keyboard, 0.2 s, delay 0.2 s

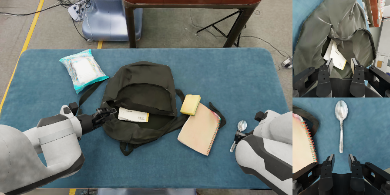R 378 749 110, -1 100 0, 86 0 -51, 32. L -163 751 238, 66 58 48, 47 -81 34, 40. Camera 851, -1 92 39, 100 1 0

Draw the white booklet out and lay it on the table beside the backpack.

R> f3 L> a3 f4 s4 e1 x2
